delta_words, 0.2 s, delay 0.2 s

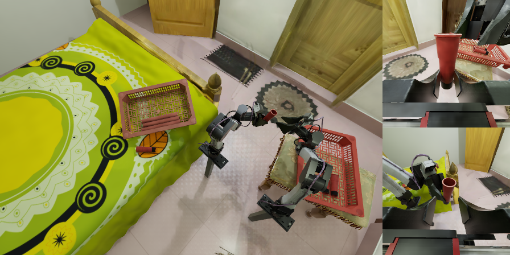R 538 955 578, -67 -15 73, 71 17 69, 61. L 477 1024 624, 100 -5 -3, -3 -10 -99, 34. Camera 1220, 0 87 49, 100 0 0

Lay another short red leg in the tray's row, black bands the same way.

R right 0 open 1 L right 4 up 21 away 4 tipaway 5 ccw 1 tipright 3 close 34
